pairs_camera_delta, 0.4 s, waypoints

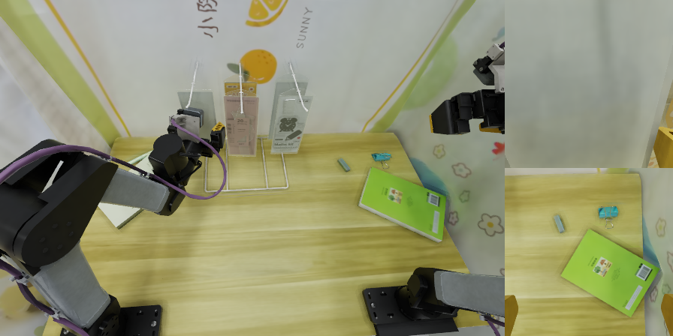R 401 -82 443, -5 11 99, 100 -1 5, 93. L -135 -123 630, 21 -80 56, 98 20 -8, 82. Camera 620, 3 -56 -83

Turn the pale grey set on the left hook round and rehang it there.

L: position x=-1 y=+21 z=-25 rotation rx=+0.3 ry=+1.0 rz=+0.7 grip=-16
